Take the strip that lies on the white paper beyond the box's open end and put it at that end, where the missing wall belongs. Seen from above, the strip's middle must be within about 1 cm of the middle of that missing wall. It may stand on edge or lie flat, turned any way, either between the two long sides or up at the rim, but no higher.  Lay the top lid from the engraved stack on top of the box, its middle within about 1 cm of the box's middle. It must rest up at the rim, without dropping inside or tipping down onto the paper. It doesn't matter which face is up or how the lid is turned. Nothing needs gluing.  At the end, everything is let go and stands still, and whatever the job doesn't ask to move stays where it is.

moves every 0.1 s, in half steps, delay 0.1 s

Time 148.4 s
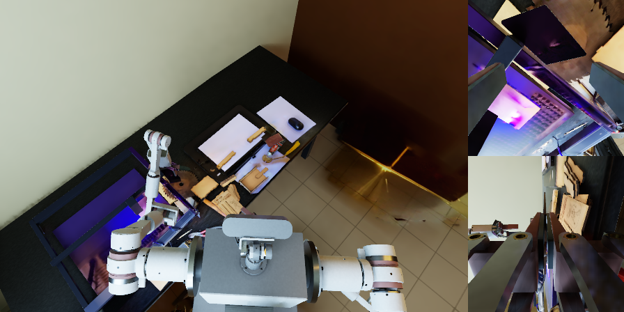C559 R505821375430511571508599492002e635811268 L415805412501600500600499496079e408793360

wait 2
R504500506e504500506
R515504521502500502498e513498519
R526508541504502504498e522498535
R539510560504502504498e529494547
R550508573508500504498e537492558
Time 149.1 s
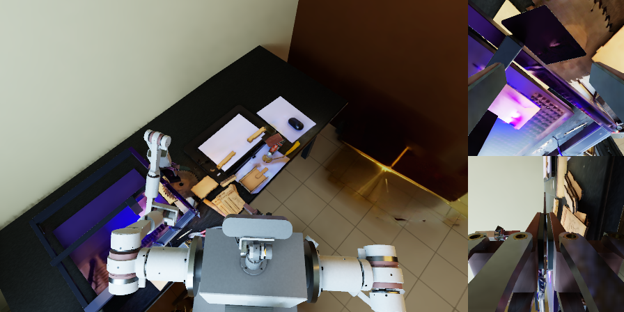C559 R509822382430509571506600493002e638810273 L415805412501600500600499496079e408793360

R558510581506498504498e541486564
R561508583506496502498e546482568
R565504585506494502498e544478566
R566504581504494502498e541476562
R562502573502496500498e535476552
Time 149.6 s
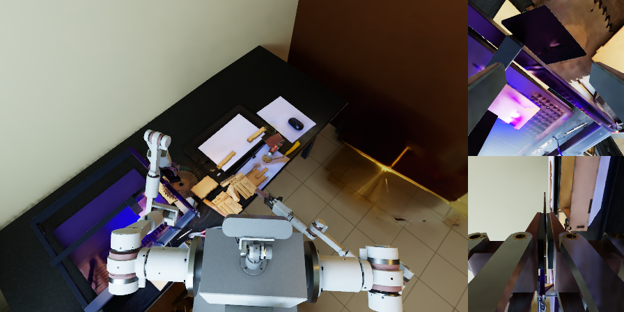C559 R525824403428502569501600498003e648806289 L415805412501600500600499496079e408793360

R553502561500496498498e530478542
R543500546e524482533
R525500527500498500498e513488519
R509500510e504496506
R502500504
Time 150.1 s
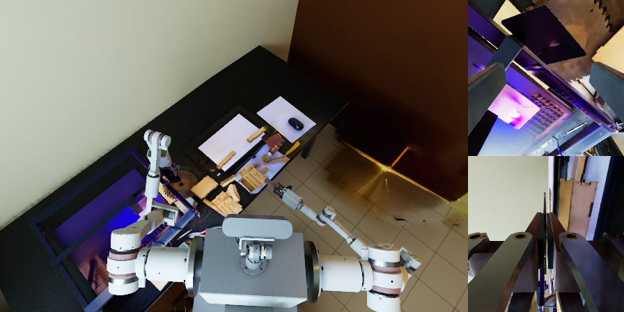C559 R536825415426502567502600498003e654802298 L415805412501600500600499496079e408793360

hold
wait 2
R502504500
R504510500
R504512500
R502510498e504496504
